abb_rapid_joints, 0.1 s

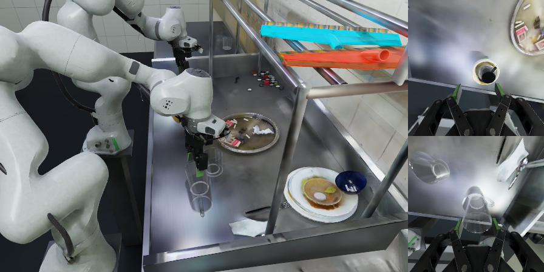R joints 140 40 -109 -146 40 118 -13, 348 -98 190, -4 -7 -100, 26 -96 6, 76. L joints 62 -14 -23 -145 -14 134 35, 358 581 216, 10 -2 -100, 26 -96 4, 87. Camera 284 -774 850, 11 79 -61, 99 -13 1
T_ROB_R: MoveAbsJ [140.0,40.1,-109.3,-145.6,39.8,118.0,-13.0], vmax, fine, tool0;
T_ROB_R: g_MoveTo 76.3;
T_ROB_L: MoveAbsJ [62.1,-14.4,-22.9,-145.0,-13.6,134.1,34.5], vmax, fine, tool0;
T_ROB_L: g_MoveTo 87.2;

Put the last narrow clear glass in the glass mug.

T_ROB_R: MoveAbsJ [135.2,35.3,-103.3,-145.8,41.7,122.6,-14.0], vmax, fine, tool0;
T_ROB_R: g_MoveTo 36.0;
